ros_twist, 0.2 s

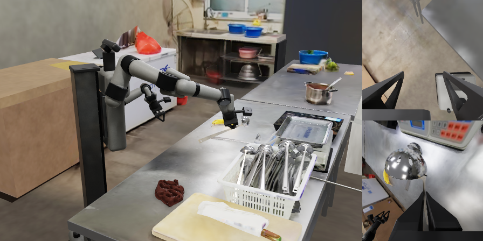R 545 -348 155, 47 30 -83, -35 -80 -48, 5. L 434 301 22, 45 11 -88, -9 -98 -16, 89. Base. Camera -489 -1807 836, 43 84 -34, 89 -45 0

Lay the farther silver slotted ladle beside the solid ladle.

right_twist: {linear: {x: 0.067, y: 0.018, z: -0.038}, angular: {x: 0.27, y: -0.04, z: -0.16}}
right_gripper: {position: 0.000}
left_twist: {linear: {x: 0.000, y: 0.000, z: 0.000}, angular: {x: 0.00, y: 0.00, z: 0.00}}
left_gripper: {position: 0.089}
cmd_vel: {linear: {x: 0.000, y: 0.000}, angular: {z: 0.00}}
